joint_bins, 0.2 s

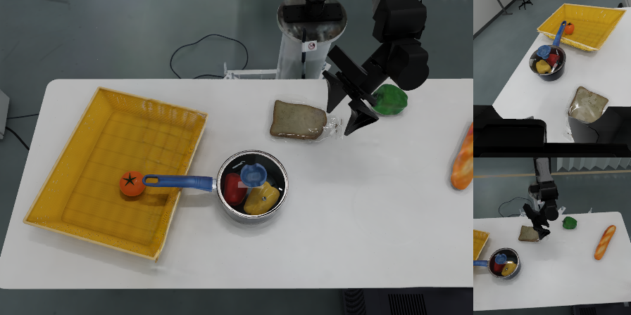R joints 3 129 131 -67 39 70, 519 -51 165, 37 -61 -70, -93 -31 -21, 74. Camera 904 -319 853, -40 3 -91, 6 100 0

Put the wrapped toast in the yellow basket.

140 123 124 106 114 187 255
